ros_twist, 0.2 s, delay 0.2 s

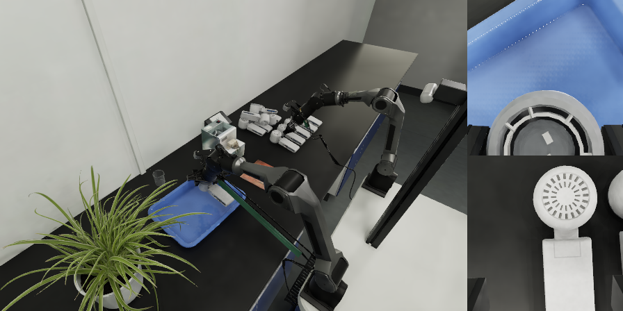R 447 -265 124, 49 0 -87, 0 -100 0, 56. L 531 250 106, 46 -14 -88, -53 -84 -15, 57. Camera 0 741 842, 48 -60 -64, -78 -62 0

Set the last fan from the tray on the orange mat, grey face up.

right_twist: {linear: {x: 0.000, y: 0.000, z: 0.000}, angular: {x: 0.00, y: 0.00, z: 0.00}}
right_gripper: {position: 0.057}
left_twist: {linear: {x: -0.021, y: -0.132, z: -0.006}, angular: {x: 0.02, y: -0.01, z: 0.05}}
left_gripper: {position: 0.016}
